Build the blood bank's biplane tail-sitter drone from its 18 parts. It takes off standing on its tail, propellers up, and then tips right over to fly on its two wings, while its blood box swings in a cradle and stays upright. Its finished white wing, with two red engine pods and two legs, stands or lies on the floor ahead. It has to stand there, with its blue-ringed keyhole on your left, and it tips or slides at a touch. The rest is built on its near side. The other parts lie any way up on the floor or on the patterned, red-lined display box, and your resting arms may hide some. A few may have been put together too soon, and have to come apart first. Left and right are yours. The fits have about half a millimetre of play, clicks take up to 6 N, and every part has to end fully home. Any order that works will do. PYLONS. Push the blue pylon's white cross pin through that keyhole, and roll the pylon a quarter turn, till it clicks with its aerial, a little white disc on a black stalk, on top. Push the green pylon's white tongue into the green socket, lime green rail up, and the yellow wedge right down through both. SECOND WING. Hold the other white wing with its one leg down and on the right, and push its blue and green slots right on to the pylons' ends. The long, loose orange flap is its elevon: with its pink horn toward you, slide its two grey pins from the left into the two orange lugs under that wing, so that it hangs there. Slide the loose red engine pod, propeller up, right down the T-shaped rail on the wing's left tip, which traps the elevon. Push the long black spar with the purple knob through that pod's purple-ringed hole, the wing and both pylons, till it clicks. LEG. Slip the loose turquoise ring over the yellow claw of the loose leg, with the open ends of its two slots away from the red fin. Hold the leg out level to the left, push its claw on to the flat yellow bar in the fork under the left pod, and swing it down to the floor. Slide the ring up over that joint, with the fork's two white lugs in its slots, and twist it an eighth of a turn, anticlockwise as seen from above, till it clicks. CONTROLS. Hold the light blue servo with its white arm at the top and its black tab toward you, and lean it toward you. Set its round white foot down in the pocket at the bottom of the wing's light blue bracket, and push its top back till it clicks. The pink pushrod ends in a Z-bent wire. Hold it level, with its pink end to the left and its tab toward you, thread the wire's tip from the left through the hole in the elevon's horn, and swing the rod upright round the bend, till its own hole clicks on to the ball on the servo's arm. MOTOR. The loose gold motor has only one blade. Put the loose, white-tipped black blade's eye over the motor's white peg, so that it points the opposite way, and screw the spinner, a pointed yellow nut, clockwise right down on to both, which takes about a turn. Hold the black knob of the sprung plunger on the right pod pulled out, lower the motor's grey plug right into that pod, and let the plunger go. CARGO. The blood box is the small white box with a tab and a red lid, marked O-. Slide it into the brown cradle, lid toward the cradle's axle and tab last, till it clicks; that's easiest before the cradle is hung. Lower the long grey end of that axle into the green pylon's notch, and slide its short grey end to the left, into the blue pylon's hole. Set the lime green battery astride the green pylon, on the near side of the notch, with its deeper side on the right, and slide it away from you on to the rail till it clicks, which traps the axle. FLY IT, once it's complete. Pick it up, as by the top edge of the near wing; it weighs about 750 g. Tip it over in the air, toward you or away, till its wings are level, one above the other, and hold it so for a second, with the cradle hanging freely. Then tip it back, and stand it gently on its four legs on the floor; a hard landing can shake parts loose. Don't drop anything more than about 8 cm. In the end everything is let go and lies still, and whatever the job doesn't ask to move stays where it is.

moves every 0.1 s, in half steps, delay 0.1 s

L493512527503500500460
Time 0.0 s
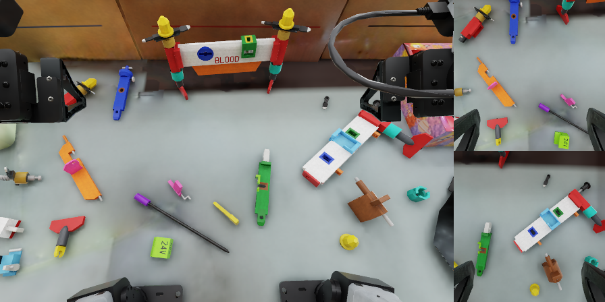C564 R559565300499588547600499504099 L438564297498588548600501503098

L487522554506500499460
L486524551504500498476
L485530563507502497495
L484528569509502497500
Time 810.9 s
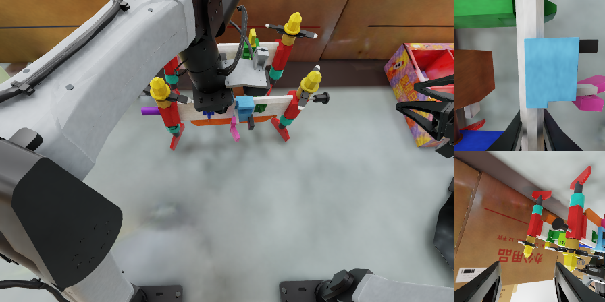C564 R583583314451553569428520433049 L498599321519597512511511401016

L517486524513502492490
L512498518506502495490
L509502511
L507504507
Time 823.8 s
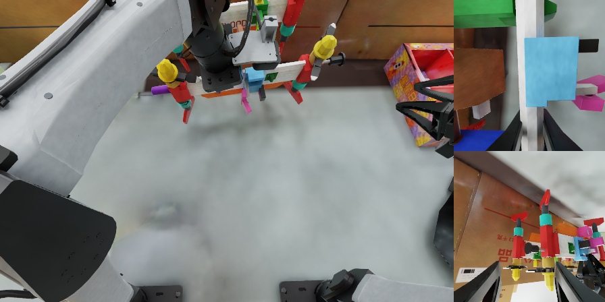C564 R583583314451553569428520433049 L503592332525591532516528405016

L483560434437510503490
L483558427446512504490
L485556421453512504490
L489550424458514505490
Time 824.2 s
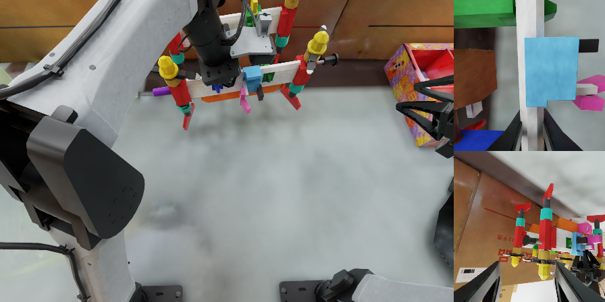C564 R583583314451553569428520433049 L502595333526594520518515403016

L491548433461514504490
L490548434462514505490
L490548434462512505490
L490544434463512504490
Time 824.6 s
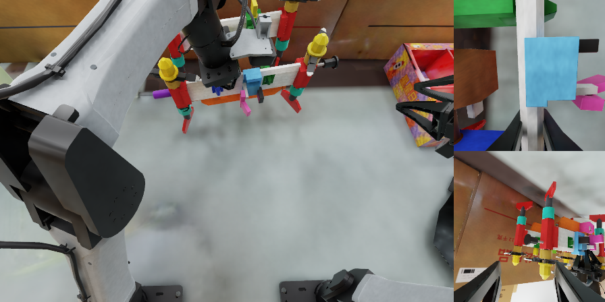C564 R583583314451553569428520433049 L502595333527595518518514403016

L490544434465512505490
L487542438465512505490
L485536441468508507490
L486526451474506506490
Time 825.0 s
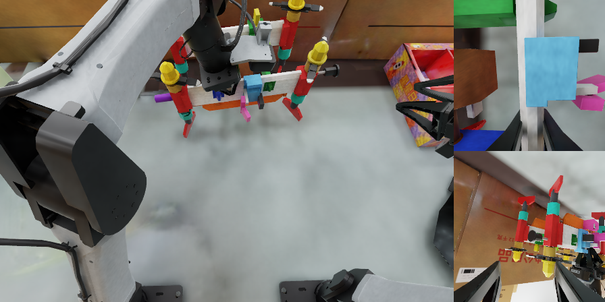C564 R583583314451553569428520433049 L502598330528595512514508401016

L484512460481502506490
L489502470488500504490
L492498480492500501490
L496498485
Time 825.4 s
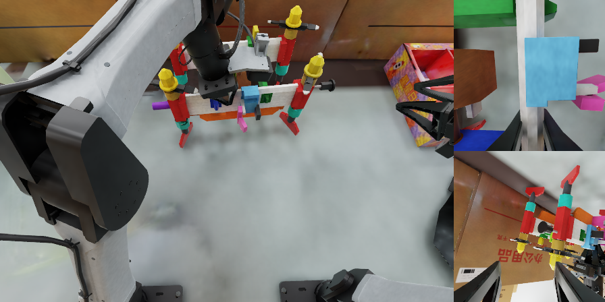C564 R583583314451553569428520433049 L501601326526597503512500401016

L497496491
L499496494
L500494497
L500494497
